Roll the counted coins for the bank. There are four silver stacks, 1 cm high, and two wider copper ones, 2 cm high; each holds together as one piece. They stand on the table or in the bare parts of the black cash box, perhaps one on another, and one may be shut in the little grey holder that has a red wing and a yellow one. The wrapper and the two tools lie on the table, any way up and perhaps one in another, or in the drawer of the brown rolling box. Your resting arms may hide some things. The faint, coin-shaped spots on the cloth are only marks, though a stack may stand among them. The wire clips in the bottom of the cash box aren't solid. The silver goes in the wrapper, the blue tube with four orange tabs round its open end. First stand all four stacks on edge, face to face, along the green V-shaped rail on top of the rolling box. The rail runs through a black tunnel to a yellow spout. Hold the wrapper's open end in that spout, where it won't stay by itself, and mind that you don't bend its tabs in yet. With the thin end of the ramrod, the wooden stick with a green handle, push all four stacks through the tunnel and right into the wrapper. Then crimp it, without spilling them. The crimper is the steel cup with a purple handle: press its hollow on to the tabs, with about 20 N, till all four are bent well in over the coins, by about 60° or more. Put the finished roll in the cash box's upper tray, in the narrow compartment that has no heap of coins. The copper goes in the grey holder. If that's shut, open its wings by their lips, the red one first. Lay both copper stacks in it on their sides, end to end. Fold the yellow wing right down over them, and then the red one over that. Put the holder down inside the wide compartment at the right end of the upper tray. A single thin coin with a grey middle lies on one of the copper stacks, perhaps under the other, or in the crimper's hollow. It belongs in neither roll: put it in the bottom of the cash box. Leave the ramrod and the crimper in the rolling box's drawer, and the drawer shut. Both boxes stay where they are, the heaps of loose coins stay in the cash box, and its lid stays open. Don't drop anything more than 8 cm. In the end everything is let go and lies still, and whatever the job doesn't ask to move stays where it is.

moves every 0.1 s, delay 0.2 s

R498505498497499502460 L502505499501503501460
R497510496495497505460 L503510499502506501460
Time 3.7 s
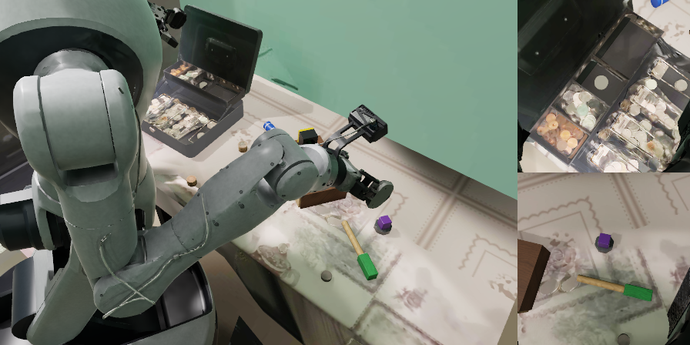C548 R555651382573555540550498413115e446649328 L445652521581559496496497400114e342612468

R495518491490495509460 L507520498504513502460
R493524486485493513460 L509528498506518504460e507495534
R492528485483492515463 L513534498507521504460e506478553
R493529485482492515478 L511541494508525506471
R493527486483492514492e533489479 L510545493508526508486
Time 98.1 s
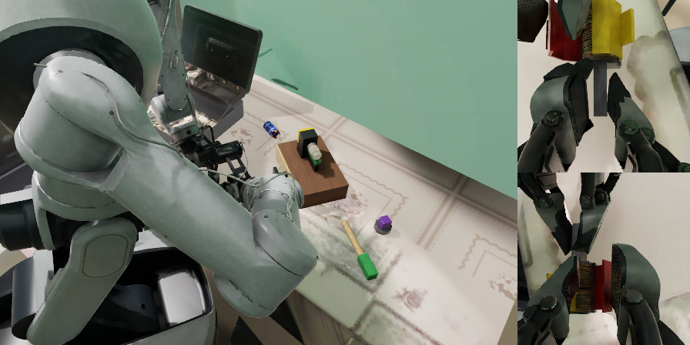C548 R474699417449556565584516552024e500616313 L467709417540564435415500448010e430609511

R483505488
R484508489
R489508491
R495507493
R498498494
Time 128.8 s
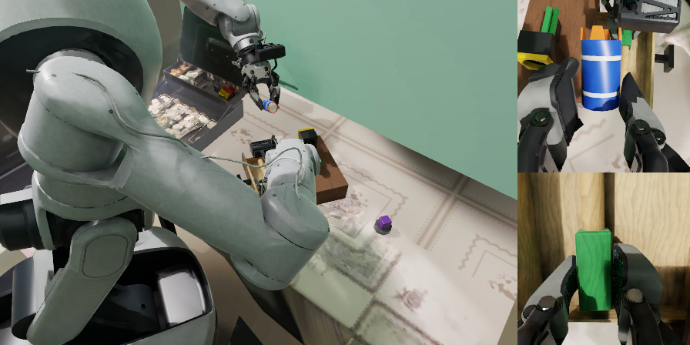C548 R509708417488590542596500528031e505613322 L506664453532552421407499463029e420591521

hold
R499491501
R499483500
R505475500501503499500
R510472498501506499500
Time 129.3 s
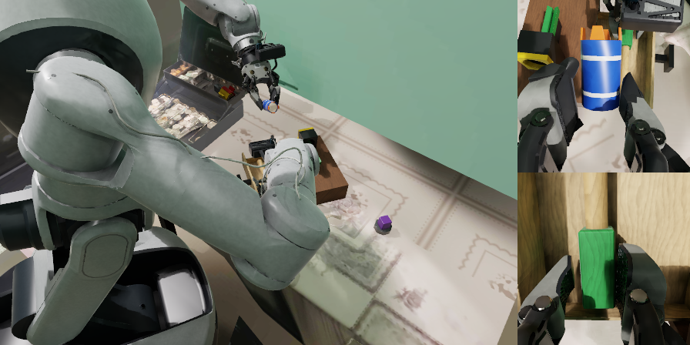C548 R508706416487590542596501528033e505612320 L506664453532552421407499463029e420591521

R521470494501514499500
R533470490502521499500
R542473486502526499500
R547475484501529499500
R551482483501530498500e492501485
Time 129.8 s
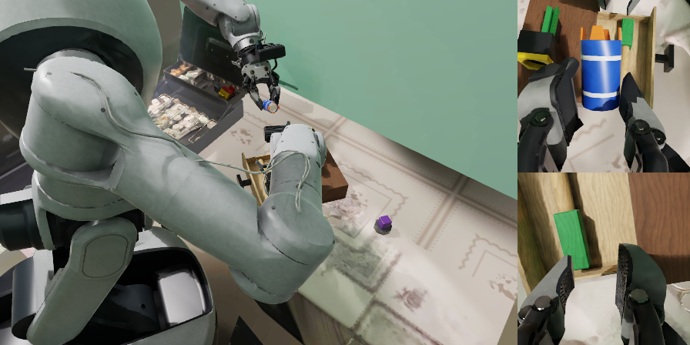C548 R522691412503589545600500493033e505608313 L506664453532552421407499463029e420591521

R553488483502530498500e492505490
R551497481502530500500
R552500480501530500500
R553502481501530499500
R551503483502529499500
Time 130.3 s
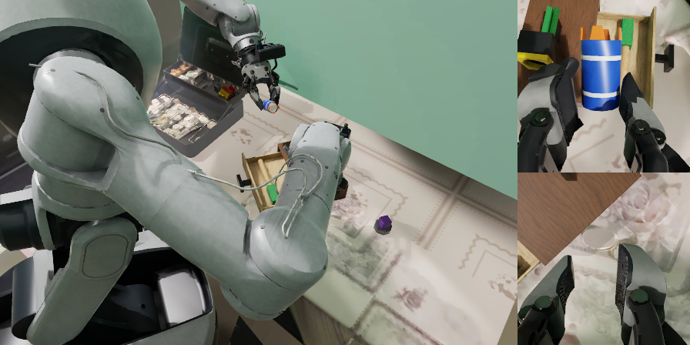C548 R547687403526588539584498446033e503609310 L506664453532552421407499463029e420591521

R549509483502529499500
R549514484502530499500
R540518487501526500500
R533518490501522500500e498519525
R523514494501515499500e497516519
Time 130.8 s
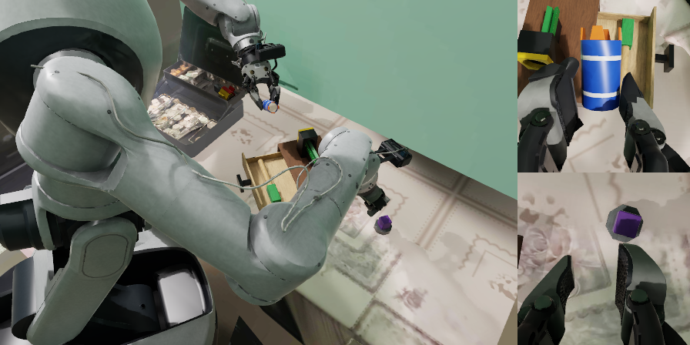C548 R572692394544587522546499411033e503613316 L506664453532552421407499463029e420591521

R514511497501510500500
R506505499501505500500
R502501501
hold
hold
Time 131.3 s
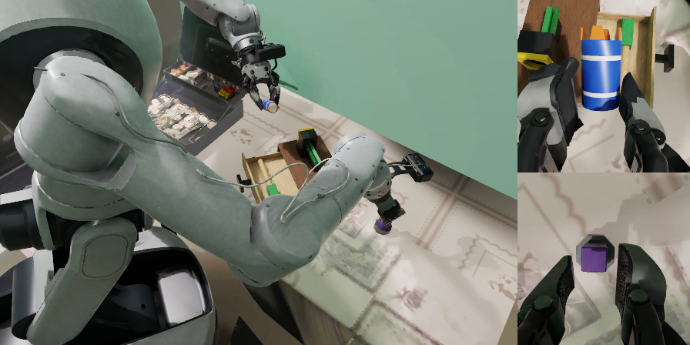C548 R579697392548587515531500405033e503618323 L506664453532552421407499463029e420591521

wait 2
R500505500500501500507
R499511501500502500507
R498515501500502501505
R498515501500502501500
R499513501
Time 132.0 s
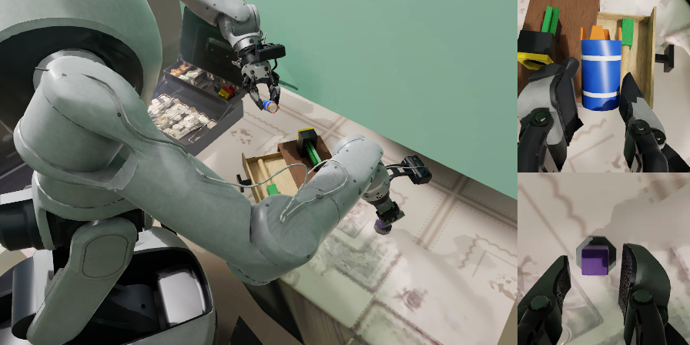C548 R579700393548587514529500404039e502620325 L506664453532552421407499463029e420591521

R499511501
R499510500
R500509500
R500505500
hold
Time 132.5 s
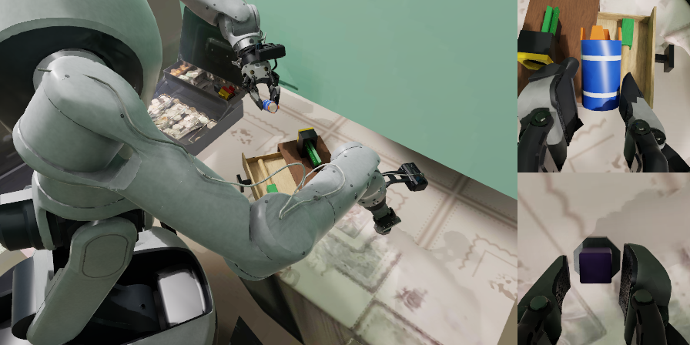C548 R578706393548587514528500404039e501622327 L506664453532552421407499463029e420591521

hold
hold
R500500500500500500469
R500500500500500500469
R500500500500500500481
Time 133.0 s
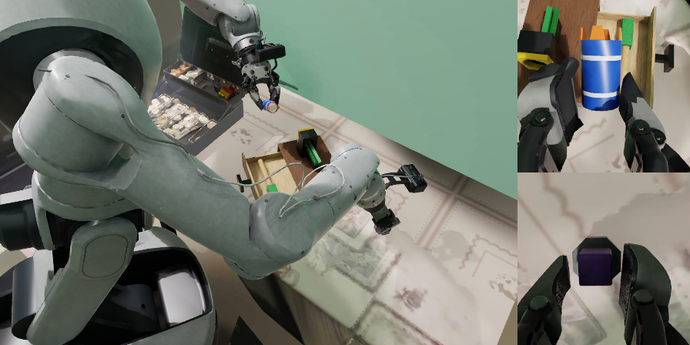C548 R578706393548587514528500404028e501622328 L506664453532552421407499463029e420591521

R500500500500500500484
R500500500500500500484
R500500500500500500484
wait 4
R500492500
R500484500
R496475503503499499490
R492471506505498499490
